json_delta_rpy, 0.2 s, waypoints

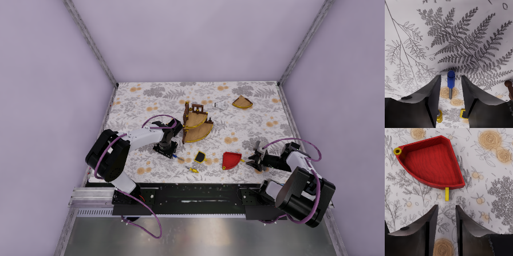R 168 -259 49, 40 76 -51, 89 -46 0, 25. L 214 140 19, 7 13 -99, 90 -43 1, 29. Camera -121 10 858, 51 2 -86, 1 -100 -2

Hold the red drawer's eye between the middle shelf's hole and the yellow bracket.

{"right": {"position": {"x": -0.1, "y": 0.0, "z": 0.0}, "rotation": {"roll": 0.1, "pitch": 0.0, "yaw": 0.0}, "grip": 0.31}, "left": {"position": {"x": -0.4, "y": 0.2, "z": -4.8}, "rotation": {"roll": 0.1, "pitch": 0.0, "yaw": -0.6}, "grip": 0.36}}
